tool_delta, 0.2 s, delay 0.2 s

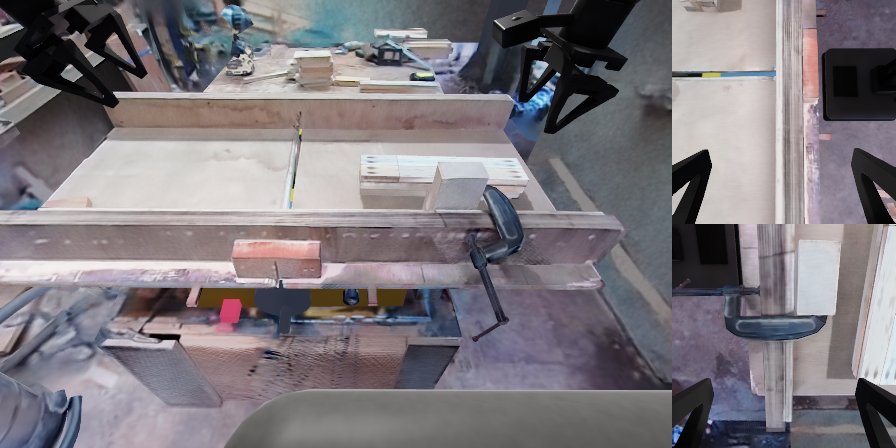R 290 225 448, -15 99 0, 1 0 100, 89. L -288 188 450, 56 83 0, 0 0 -100, 89. Base. Camera 535, 0 72 70, 100 0 0

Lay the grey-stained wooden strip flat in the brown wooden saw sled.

R500500500500500500500 L500500500500500500500 B519494500
